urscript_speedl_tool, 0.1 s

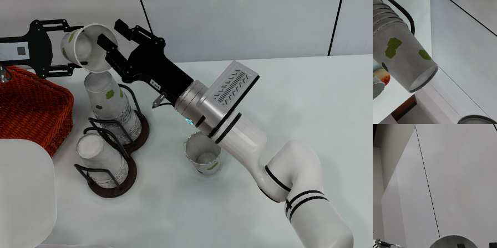R -180 470 421, -72 -38 58, 55 19 81, 32. L -254 503 435, 90 35 25, 5 -67 74, 50. Camera 806, -13 87 48, 99 15 0

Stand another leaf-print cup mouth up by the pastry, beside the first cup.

speedl(in_tool([-0.008, 0.002, 0.022, 0.00, 0.00, 0.00]), a=5) # right
rq_move(120) # right
speedl(in_tool([0.000, 0.000, 0.000, 0.00, 0.00, 0.00]), a=5) # left
rq_move(229) # left
